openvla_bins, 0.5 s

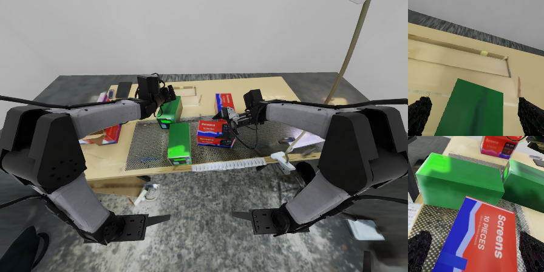R 57 -39 536, -91 24 34, -12 -94 33, 94. L -209 -224 615, -1 -53 85, 96 -23 -13, 93. Camera 566, 1 -53 -85

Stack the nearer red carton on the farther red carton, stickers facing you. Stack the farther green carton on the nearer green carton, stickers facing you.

129 128 129 129 129 128 255 128 130 130 126 128 127 255
